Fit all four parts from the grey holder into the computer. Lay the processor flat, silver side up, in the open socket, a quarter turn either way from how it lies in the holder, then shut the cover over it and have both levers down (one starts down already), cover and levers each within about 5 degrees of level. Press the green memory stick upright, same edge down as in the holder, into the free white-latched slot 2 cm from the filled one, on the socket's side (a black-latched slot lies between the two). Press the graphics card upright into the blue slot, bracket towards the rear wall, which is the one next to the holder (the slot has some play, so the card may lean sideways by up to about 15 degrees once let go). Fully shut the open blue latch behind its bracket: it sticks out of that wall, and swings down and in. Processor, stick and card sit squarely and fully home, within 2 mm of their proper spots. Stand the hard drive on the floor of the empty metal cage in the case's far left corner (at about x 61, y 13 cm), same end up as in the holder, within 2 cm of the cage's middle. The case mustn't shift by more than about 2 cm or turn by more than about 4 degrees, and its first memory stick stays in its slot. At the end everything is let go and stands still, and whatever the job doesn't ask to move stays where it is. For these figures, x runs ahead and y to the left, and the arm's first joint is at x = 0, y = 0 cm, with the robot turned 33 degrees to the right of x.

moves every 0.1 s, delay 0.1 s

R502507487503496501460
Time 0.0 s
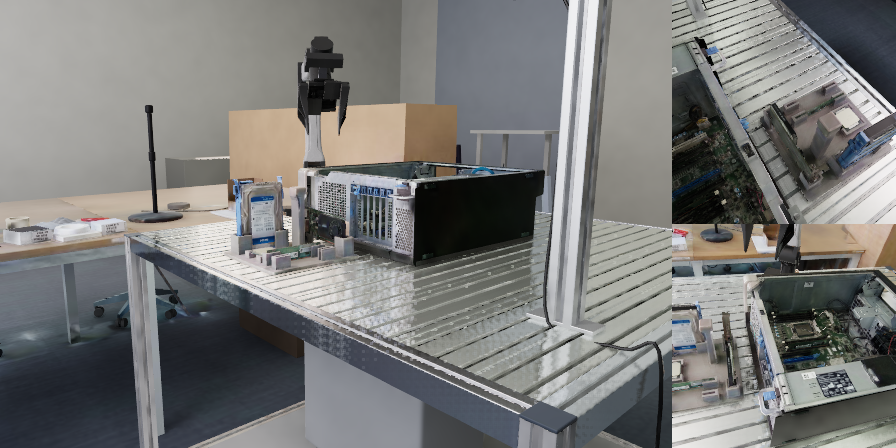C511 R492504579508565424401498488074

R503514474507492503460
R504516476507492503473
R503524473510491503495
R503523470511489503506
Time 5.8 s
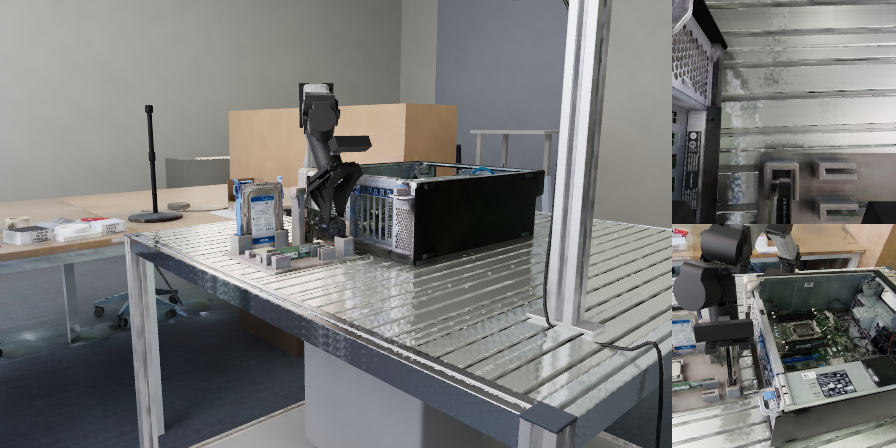C511 R498550530530587461421500439032

R502506502
R502505502
R502505502
R502505501
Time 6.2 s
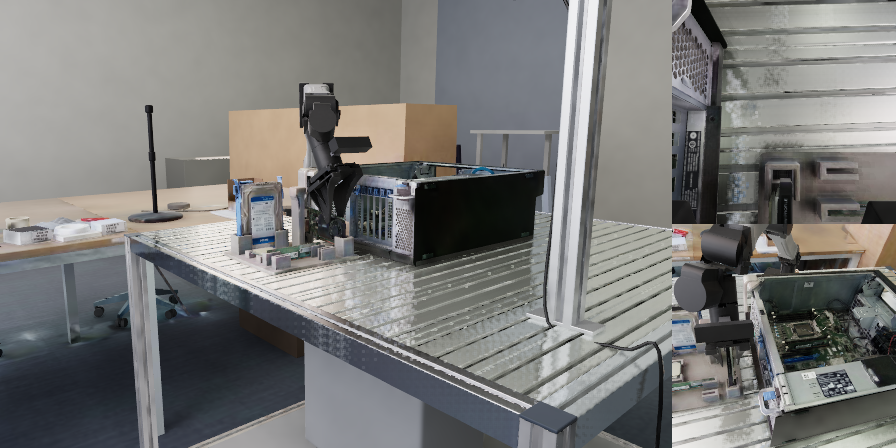C511 R498551531529587461421500439032

R501504501
R500503501
hold
hold
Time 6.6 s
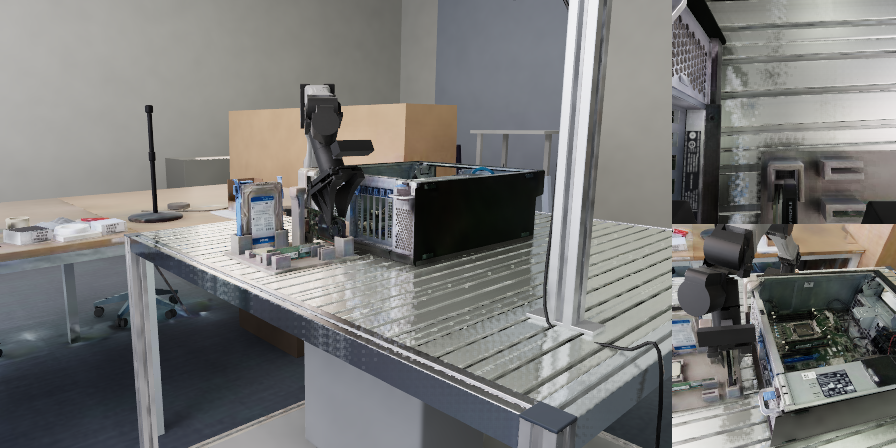C511 R499552531528588462420500440032

R500498499
R500498499
R500498499
R500498499
R500498499
R500498499
R500498499
R500498499499499500468
R500498499499500500468
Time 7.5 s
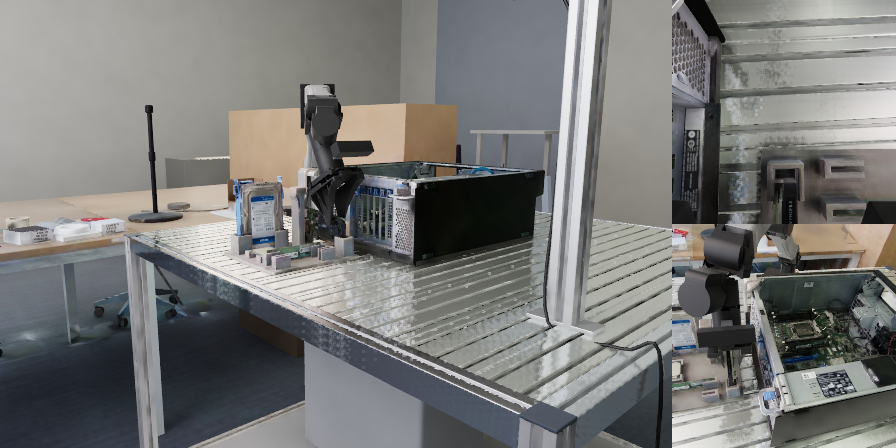C511 R499552531528588462420500440024

R500498499499500500483
R500498500500500499488
R500498500500500499488
R500498500500499499488
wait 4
R501498500
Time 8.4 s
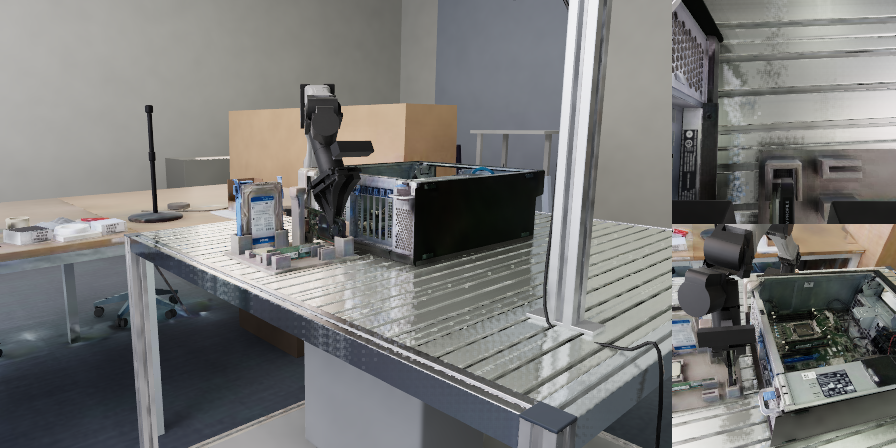C511 R499552531527588462420499440012

R501498499
R501498499
R501499499
hold
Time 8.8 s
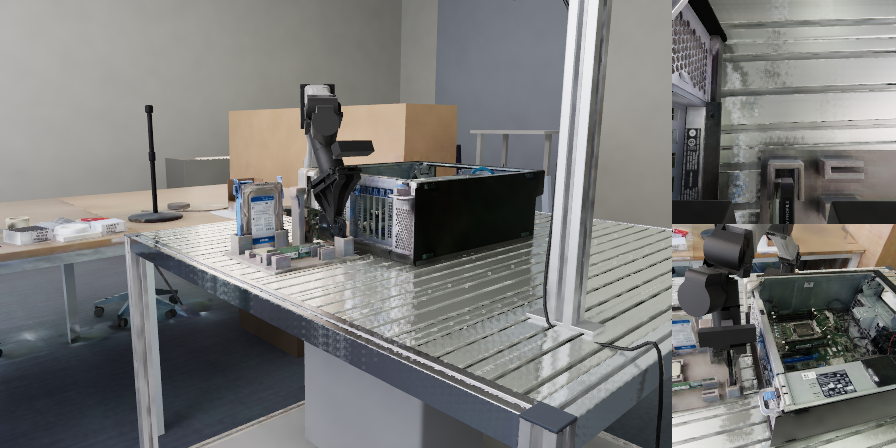C511 R499552531528588463421499439012

hold
R501489499
R501479499
R501468499
R500462499
